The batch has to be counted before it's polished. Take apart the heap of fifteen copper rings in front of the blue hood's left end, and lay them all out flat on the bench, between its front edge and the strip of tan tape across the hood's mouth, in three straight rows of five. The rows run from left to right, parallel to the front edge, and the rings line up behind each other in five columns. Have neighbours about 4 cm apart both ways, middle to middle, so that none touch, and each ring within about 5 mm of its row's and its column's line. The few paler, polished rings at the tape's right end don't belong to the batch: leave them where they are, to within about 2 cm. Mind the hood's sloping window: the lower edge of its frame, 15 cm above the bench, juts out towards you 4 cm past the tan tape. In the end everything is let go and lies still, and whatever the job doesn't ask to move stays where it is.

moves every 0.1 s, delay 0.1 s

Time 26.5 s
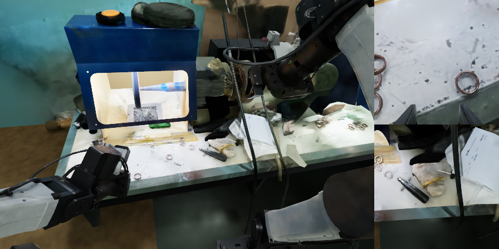C542 R555563354490588547599502517098 L461632330514574565598498482031

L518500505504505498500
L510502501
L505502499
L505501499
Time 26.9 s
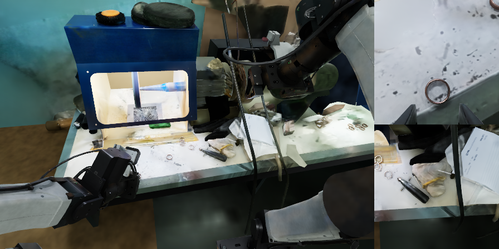C542 R555563354490588547599502517098 L466632332519572567597496477031

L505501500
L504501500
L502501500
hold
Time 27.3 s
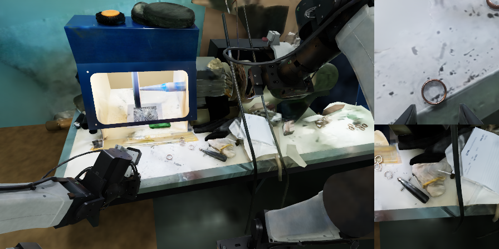C542 R555563354490588547599502517098 L467633332519572566597496476031

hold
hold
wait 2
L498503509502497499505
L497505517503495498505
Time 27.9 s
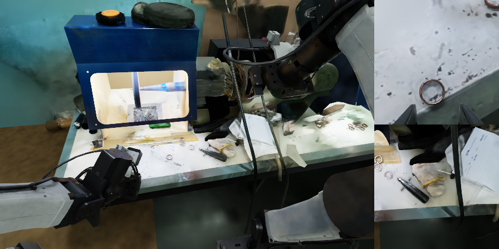C542 R555563354490588547599502517098 L468633332520571567597496475033

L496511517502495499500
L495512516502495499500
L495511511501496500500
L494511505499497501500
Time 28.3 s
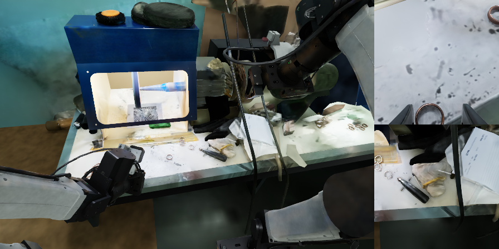C542 R555563354490588547599502517098 L469636337521568570597495477036

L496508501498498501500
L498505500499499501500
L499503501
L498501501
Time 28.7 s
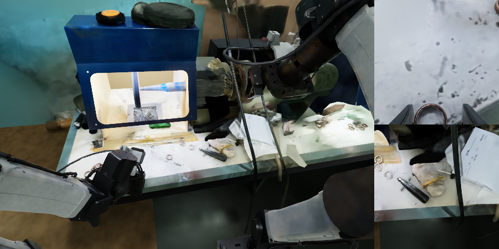C542 R555563354490588547599502517098 L469638337520569569597495477036

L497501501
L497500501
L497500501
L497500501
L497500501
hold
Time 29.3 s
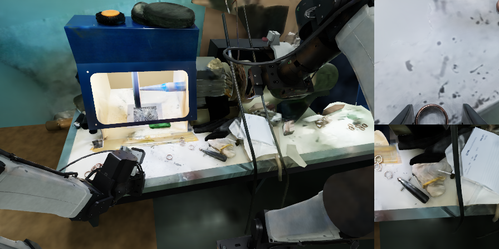C542 R555563354490588547599502517098 L469639337519569569597496478036

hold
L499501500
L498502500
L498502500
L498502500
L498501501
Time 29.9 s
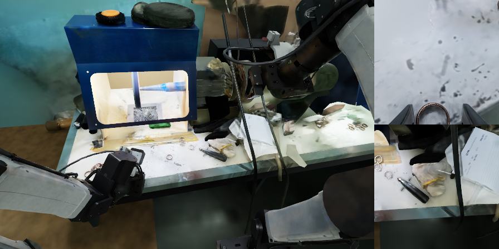C542 R555563354490588547599502517098 L469639337519569570597496478036

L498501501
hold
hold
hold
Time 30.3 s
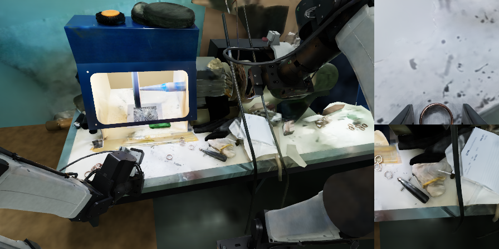C542 R555563354490588547599502517098 L468639337518569570598496479036

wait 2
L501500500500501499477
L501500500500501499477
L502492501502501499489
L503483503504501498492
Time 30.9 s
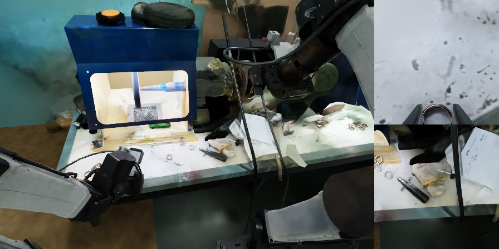C542 R555563354490588547599502517098 L468639338518569570598495479022

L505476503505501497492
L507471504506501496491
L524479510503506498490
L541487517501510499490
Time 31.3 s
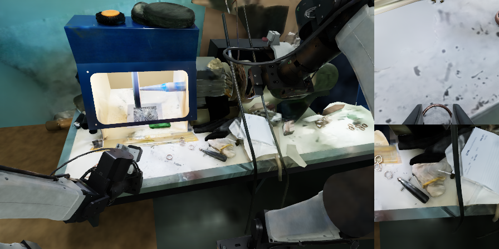C542 R555563354490588547599502517098 L468635337519567571597495478022

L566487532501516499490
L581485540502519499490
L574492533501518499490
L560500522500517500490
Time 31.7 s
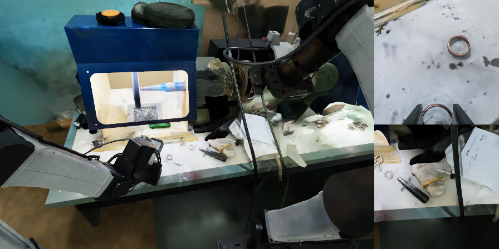C542 R555563354490588547599502517098 L485635346529569567594495465022

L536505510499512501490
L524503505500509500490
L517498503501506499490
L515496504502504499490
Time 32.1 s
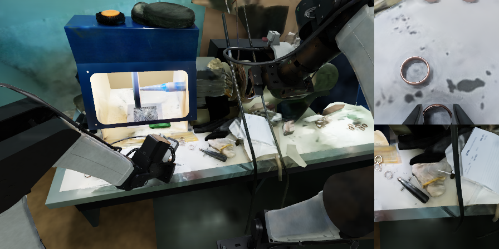C542 R555563354490588547599502517098 L494639349534572561589496455022

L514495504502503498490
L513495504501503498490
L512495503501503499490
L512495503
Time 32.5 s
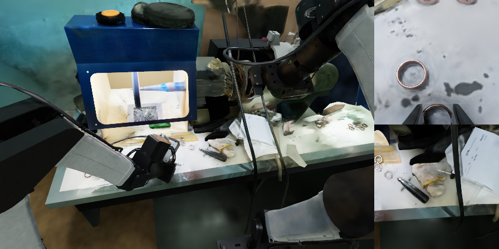C542 R555563354490588547599502517098 L495639349535571561589496454022

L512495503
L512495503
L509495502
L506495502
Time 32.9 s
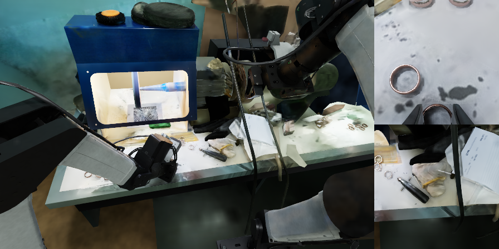C542 R555563354490588547599502517098 L496639349536571561588496453022

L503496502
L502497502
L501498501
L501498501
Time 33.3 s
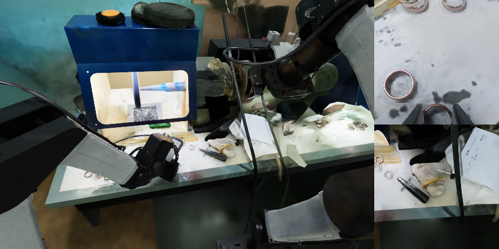C542 R555563354490588547599502517098 L497638350537570561588496452022

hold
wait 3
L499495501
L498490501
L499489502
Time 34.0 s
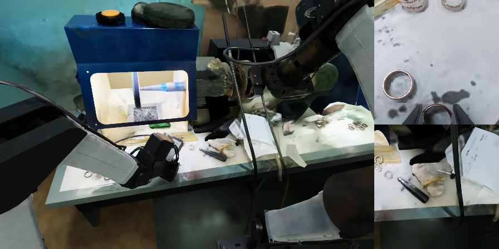C542 R555563354490588547599502517098 L497639349536571560588496452022

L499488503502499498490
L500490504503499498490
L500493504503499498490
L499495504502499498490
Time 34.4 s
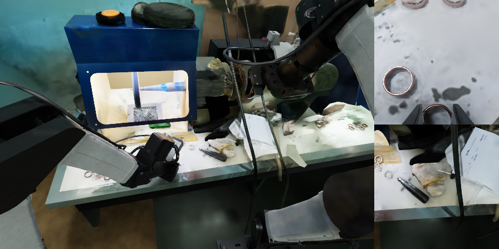C542 R555563354490588547599502517098 L497638349536572559588496452022

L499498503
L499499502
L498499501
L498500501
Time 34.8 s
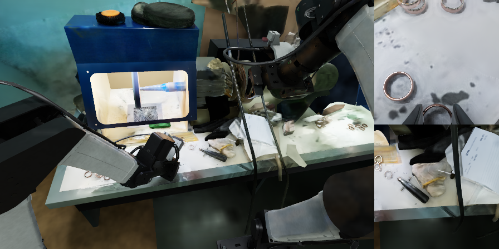C542 R555563354490588547599502517098 L498638350537571560588496452022

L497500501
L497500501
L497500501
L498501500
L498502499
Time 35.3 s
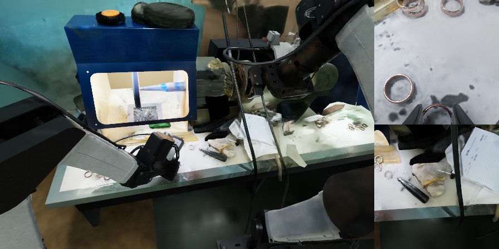C542 R555563354490588547599502517098 L498637350537570561588496452022

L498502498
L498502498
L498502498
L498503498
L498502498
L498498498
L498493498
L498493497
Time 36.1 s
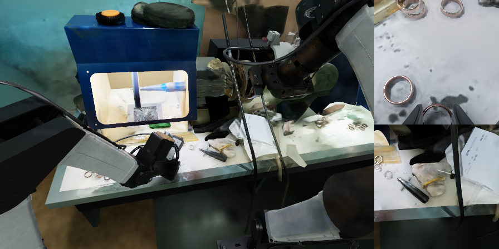C542 R555563354490588547599502517098 L498637350537571561588496452022

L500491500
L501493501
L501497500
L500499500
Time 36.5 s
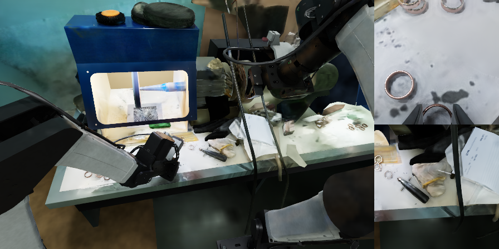C542 R555563354490588547599502517098 L497637350536571560588496452022

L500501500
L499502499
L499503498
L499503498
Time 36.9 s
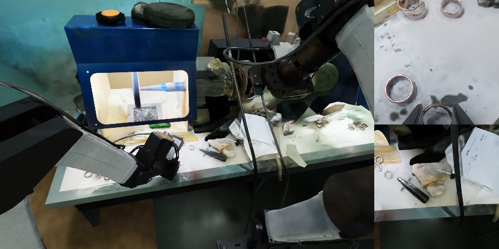C542 R555563354490588547599502517098 L498637350537570561588495452022

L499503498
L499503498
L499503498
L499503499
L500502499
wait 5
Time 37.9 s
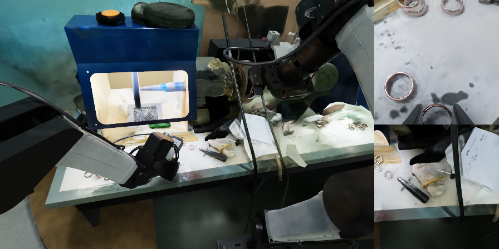C542 R555563354490588547599502517098 L498637350537570561588495452022

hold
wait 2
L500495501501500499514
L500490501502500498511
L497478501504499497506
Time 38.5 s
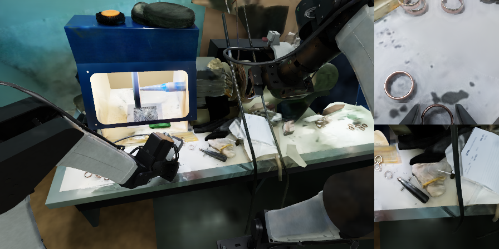C542 R555563354490588547599502517098 L497638349537570561588495452029

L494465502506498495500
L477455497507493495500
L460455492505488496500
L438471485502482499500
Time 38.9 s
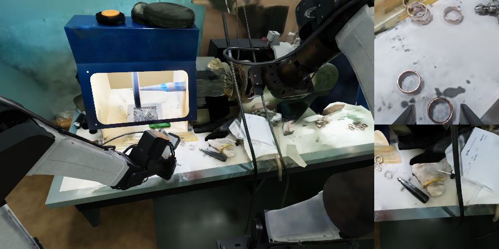C542 R555563354490588547599502517098 L492629346537568564589494455032

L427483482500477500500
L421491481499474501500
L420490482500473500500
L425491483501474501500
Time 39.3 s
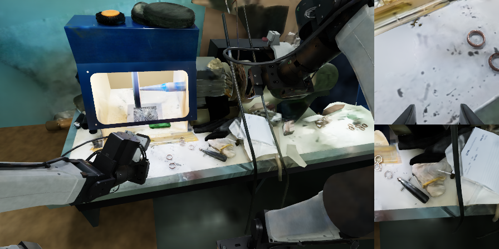C542 R555563354490588547599502517098 L470626339522571568597494475032

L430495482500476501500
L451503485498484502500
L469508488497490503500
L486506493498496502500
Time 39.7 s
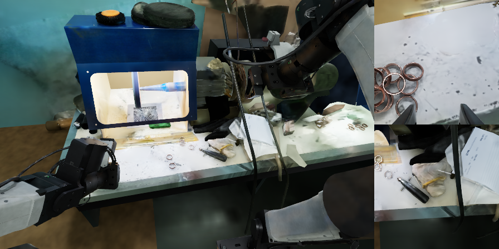C542 R555563354490588547599502517098 L450627333505573569600495498032

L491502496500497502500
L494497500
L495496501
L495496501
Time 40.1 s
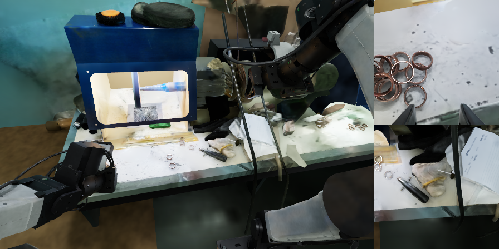C542 R555563354490588547599502517098 L448629331503574567600496500032

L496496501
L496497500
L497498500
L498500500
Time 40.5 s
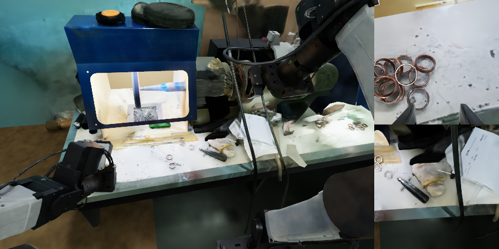C542 R555563354490588547599502517098 L448628332502573568600497501032

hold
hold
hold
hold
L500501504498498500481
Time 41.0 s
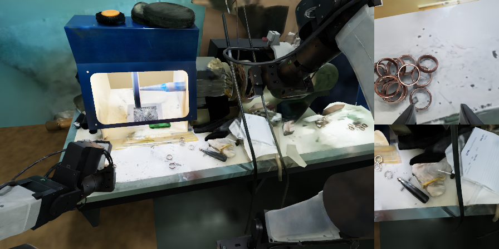C542 R555563354490588547599502517098 L447628332501573568600497501032

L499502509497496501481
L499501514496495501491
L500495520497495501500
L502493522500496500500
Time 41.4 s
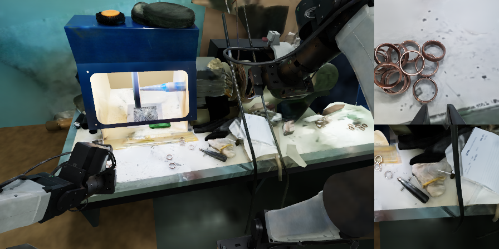C542 R555563354490588547599502517098 L446632331497578562600500505014

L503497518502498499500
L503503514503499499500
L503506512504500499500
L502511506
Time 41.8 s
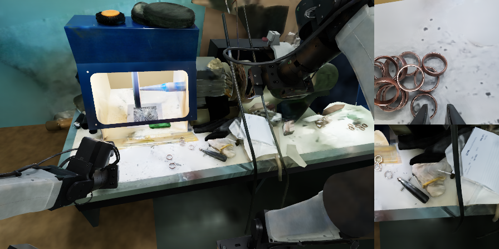C542 R555563354490588547599502517098 L446634335496578562600500507014

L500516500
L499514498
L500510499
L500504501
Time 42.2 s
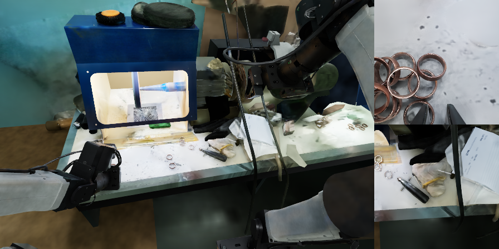C542 R555563354490588547599502517098 L446638336496578563600500507014

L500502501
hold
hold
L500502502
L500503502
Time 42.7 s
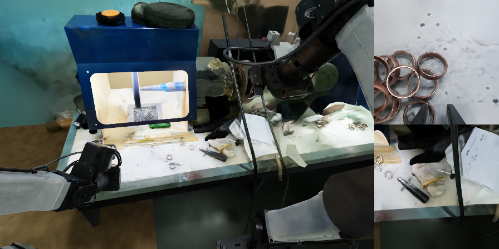C542 R555563354490588547599502517098 L446639336496578563600500508014

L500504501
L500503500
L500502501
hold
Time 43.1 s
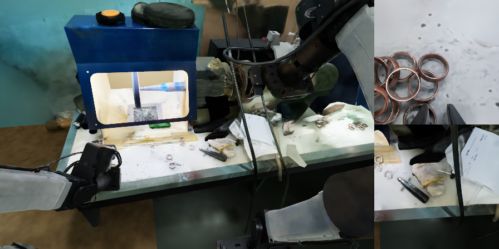C542 R555563354490588547599502517098 L446639336495578563600499508014

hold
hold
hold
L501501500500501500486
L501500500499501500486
